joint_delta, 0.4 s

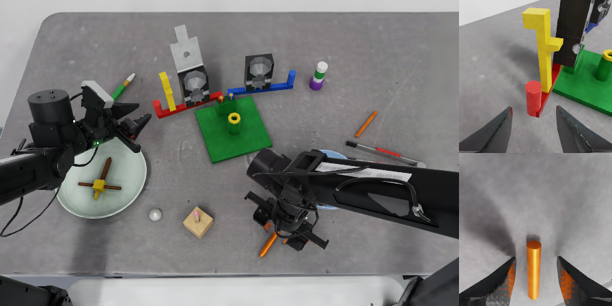R joints 47 97 54 -46 -11 85, 160 -87 18, -14 9 -99, -60 -80 1, 35. L joints 0 91 38 23 39 21, 400 196 117, 67 -61 -42, -68 -74 0, 35. Camera -9 14 713, 46 -1 -89, -1 -100 0

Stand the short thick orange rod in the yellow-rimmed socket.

R502500492517499506465 L500500500500500500501
